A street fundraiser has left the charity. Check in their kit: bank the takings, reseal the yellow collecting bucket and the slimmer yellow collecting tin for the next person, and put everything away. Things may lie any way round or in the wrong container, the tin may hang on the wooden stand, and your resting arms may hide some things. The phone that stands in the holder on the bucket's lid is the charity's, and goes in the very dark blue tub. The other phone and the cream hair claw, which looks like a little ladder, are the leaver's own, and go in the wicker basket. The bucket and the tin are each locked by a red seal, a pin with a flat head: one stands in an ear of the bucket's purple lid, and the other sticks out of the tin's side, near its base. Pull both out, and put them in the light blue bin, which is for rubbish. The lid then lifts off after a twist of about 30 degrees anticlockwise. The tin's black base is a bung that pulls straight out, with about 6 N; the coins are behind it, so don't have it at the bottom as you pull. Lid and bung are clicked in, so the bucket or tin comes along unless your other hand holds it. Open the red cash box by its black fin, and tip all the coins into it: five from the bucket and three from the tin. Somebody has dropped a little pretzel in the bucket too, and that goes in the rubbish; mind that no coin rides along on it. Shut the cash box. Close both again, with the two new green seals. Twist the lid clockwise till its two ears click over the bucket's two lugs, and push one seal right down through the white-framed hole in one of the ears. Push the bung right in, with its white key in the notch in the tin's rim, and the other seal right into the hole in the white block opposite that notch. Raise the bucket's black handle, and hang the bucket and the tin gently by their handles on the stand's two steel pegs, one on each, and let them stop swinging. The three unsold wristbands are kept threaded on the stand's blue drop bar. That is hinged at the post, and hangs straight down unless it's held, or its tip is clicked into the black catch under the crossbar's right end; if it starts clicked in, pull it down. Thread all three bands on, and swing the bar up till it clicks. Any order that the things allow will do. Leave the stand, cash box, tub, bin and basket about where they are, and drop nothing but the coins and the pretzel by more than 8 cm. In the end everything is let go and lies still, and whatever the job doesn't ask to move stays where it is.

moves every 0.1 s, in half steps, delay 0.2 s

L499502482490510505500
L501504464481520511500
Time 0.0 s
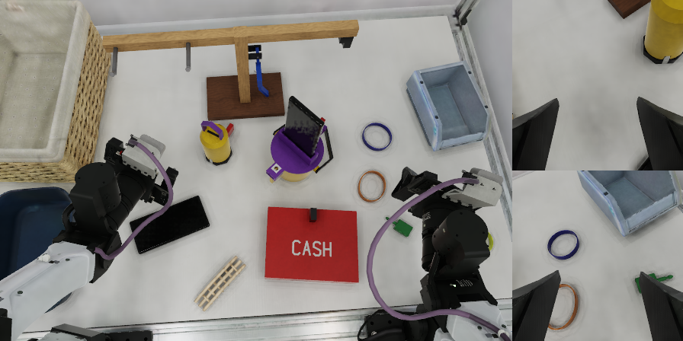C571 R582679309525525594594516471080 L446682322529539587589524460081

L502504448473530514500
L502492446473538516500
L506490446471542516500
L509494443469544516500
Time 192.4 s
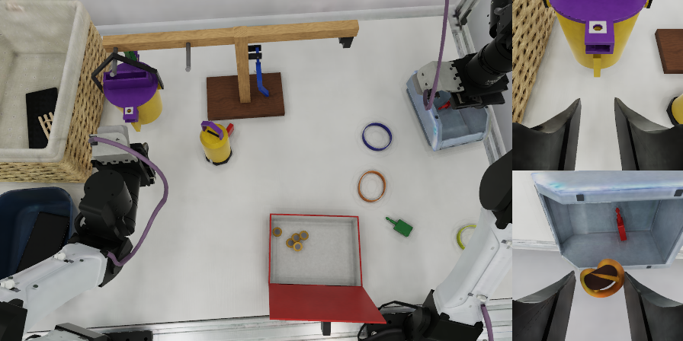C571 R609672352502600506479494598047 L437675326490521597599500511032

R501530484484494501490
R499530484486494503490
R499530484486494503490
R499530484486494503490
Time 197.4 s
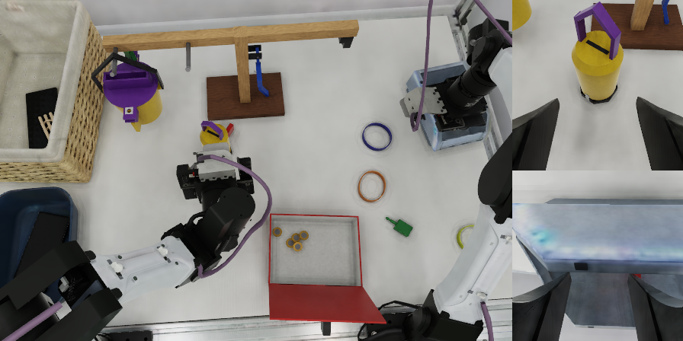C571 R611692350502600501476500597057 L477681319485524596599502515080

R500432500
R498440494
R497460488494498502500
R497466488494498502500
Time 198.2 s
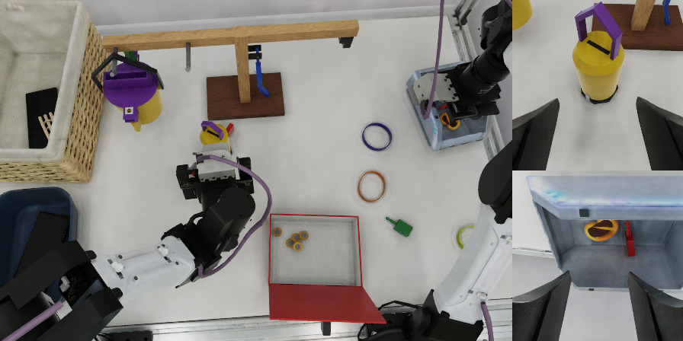C571 R611681351502600501476499597057 L477681319484524596599502516080

R496474496
R498474496
R498478496
R498488496
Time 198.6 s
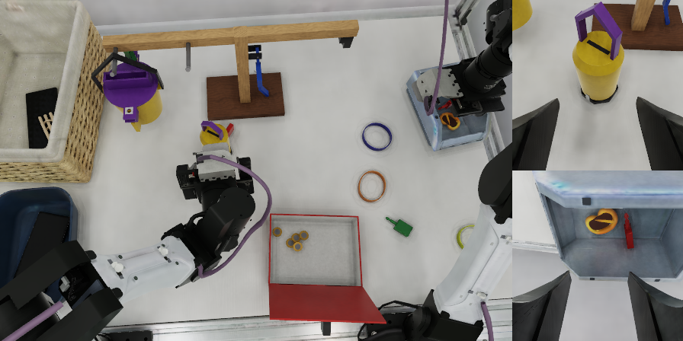C571 R611677351503600501476499597057 L477681319484524596599502516080

R496496496
R498500498
R498502498
hold
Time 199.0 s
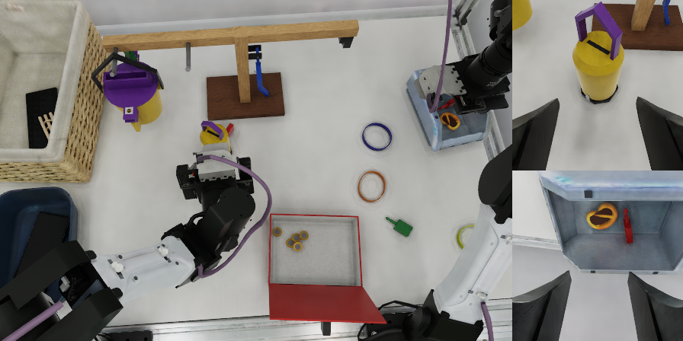C571 R611674351503600501476499597057 L477681319484524596599502516080

hold
hold
hold
R498506500
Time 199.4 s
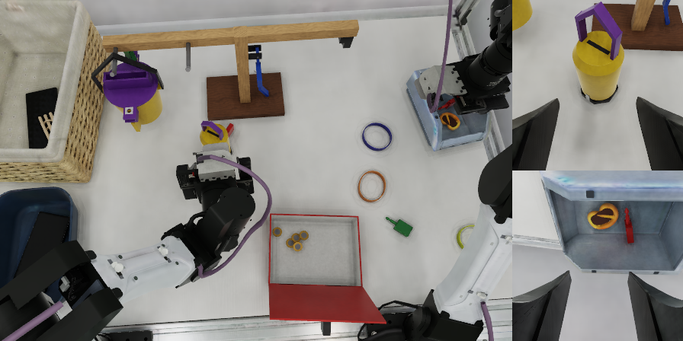C571 R611674351503600501476500597057 L477681319484524596599502516080

R498506500
hold
hold
hold
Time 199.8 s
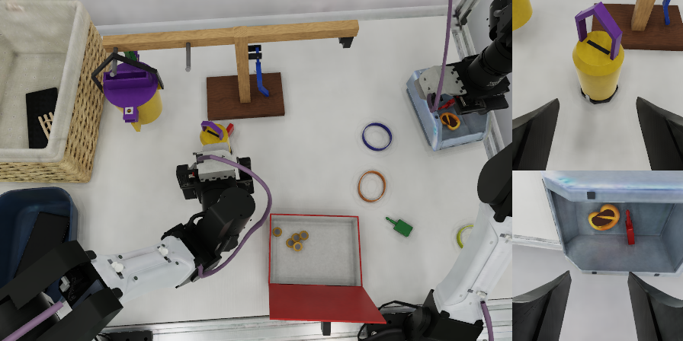C571 R611675351502600500476501597057 L477681319484524596599502516080

hold
L498506522
L496512544
L495516560
L487514563
L485506557
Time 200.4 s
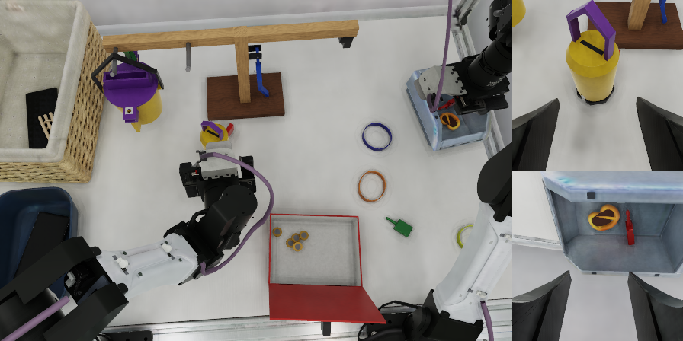C571 R611675351502600500476501597057 L478683322486525596599502514080

L492498548
L495494542
L493494536
L489496531
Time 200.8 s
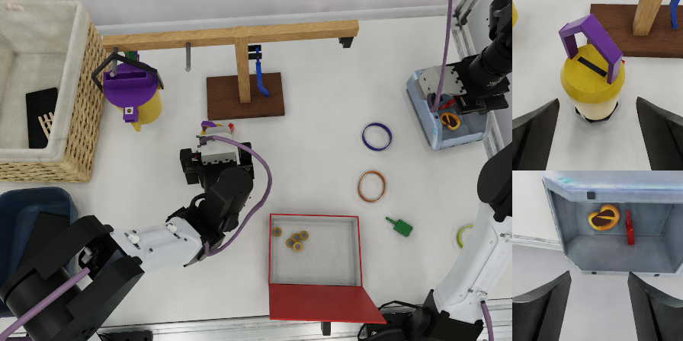C571 R611675351502600500476501597057 L477686329485526595599502515080

L490498529
L490498529
L490496527
L488494525
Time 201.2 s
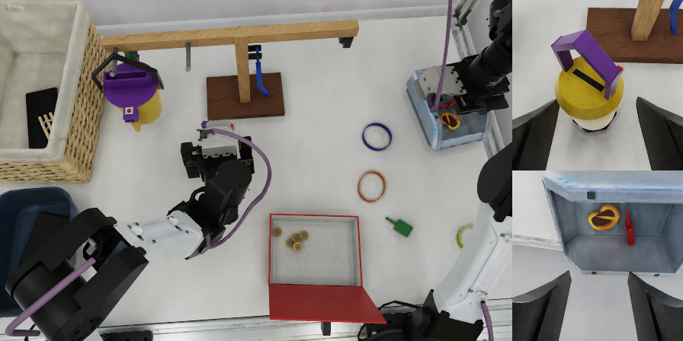C571 R611675351502600500476501597057 L477686332486526596599502514080

L488492523
L488492519
L489492517
L489492513
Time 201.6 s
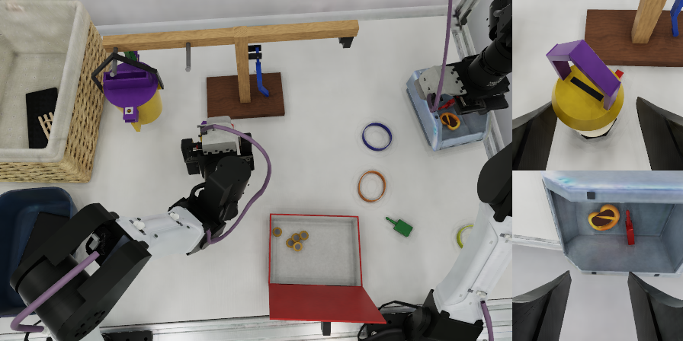C571 R611675351502600500476501597057 L477687334486526596599502514080

L489492513
L489492513
L489492513
L491492511
L493494507
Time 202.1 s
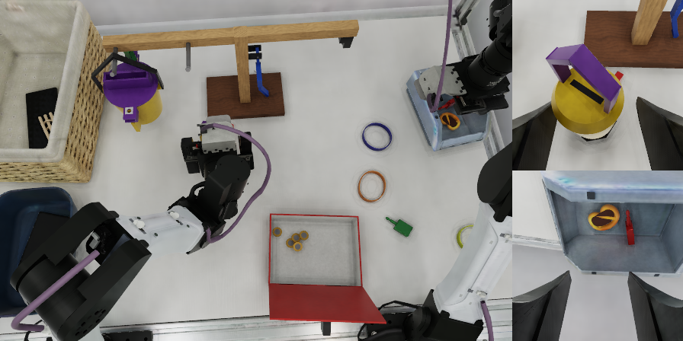C571 R611675351502600500476501597057 L476687334486525596599502514080

L500498504
L500500500
hold
hold
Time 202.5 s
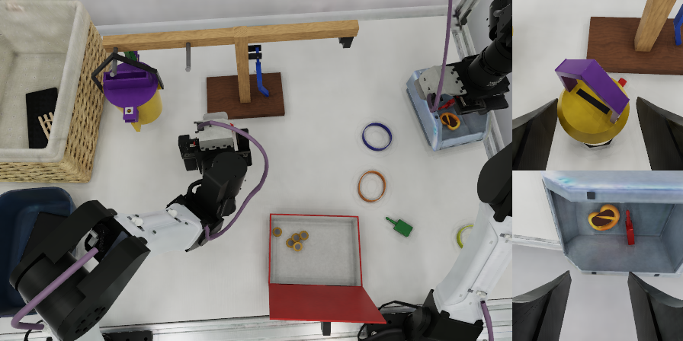C571 R611675351502600500476501597057 L476686336485524596599502515080

hold
L500502498500500500460
L500502498500500500460
L500502498500500500460
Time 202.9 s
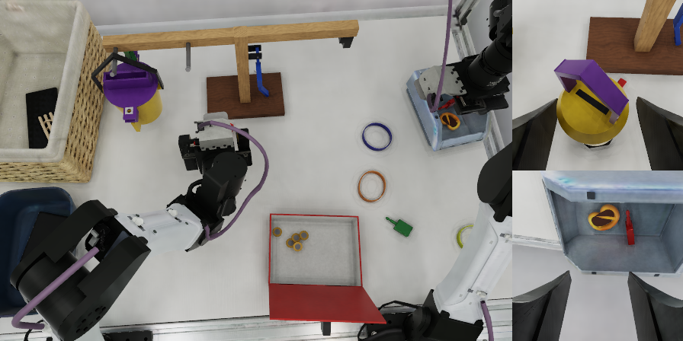C571 R611675351502600500476501597057 L476686336485524596599501515075

L500502498500500500460
L500502498500500500460
L500502498500500500460
L500472498
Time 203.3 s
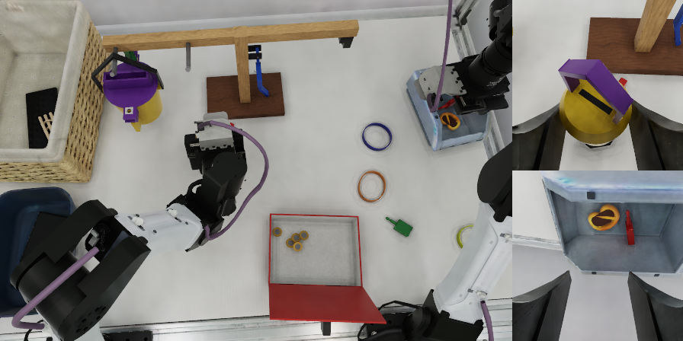C571 R611675351502600500476501597057 L476686336485524596599502515058

L500442496
L500438496
R475500482497504508500 L503428482495506492490
R451500464497506518500 L512420471495512482490
R428500448494508524500 L517416461494516473490
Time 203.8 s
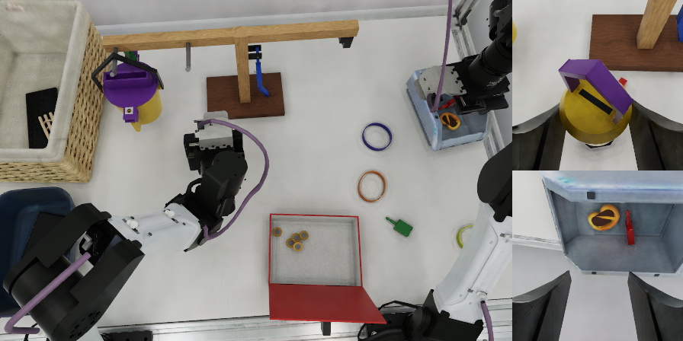C571 R611675351502600500476501597057 L475685335485527595599505514058

R415492439494510528500 L518426451492518469490
R404482446496512530500 L515452439486518469490
R402484446495512532500 L515474433482520472490
R400492444491514531500 L516484431480522472490
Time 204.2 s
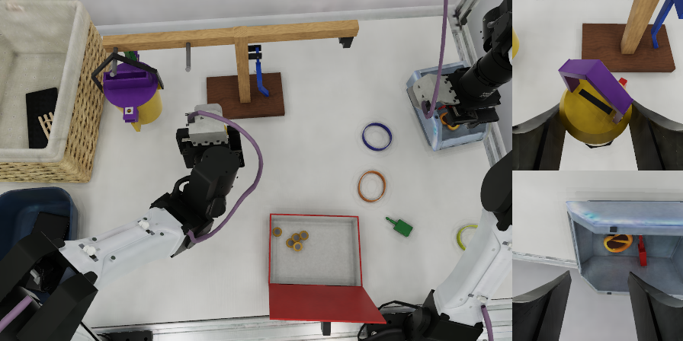C571 R606677344494600495478504597057 L476675332493529595600497508058

R403498438487514531500 L518482431480522470490
R403496438485514531500 L520478431482522468490
R401496438483514531500 L522476432483522466490
R401494434481516531500 L522480432483522466490
